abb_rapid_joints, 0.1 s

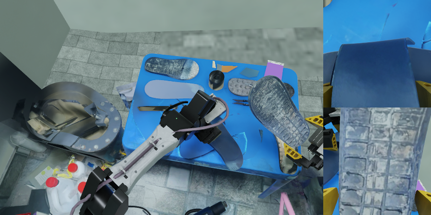R joints -27 79 50 -13 -60 -62, 360 -328 389, 72 61 -32, 69 -61 39, 82. L joints -41 141 125 -42 6 8, 446 -98 251, 34 -42 -84, -78 -63 0, 74. Camera 151 -8 1030, 41 8 -91, 3 -100 -7
T_ROB_R: MoveAbsJ [-26.9,78.7,50.1,-12.7,-60.3,-61.7], vmax, fine, tool0;
T_ROB_R: g_MoveTo 81.6;
T_ROB_L: MoveAbsJ [-41.0,141.1,125.1,-42.0,5.8,8.3], vmax, fine, tool0;
T_ROB_L: g_MoveTo 74.1;

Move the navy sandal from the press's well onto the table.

T_ROB_R: g_MoveTo 75.3;
T_ROB_L: MoveAbsJ [-43.3,151.0,140.3,-47.1,2.7,3.5], vmax, fine, tool0;
T_ROB_L: g_MoveTo 67.5;
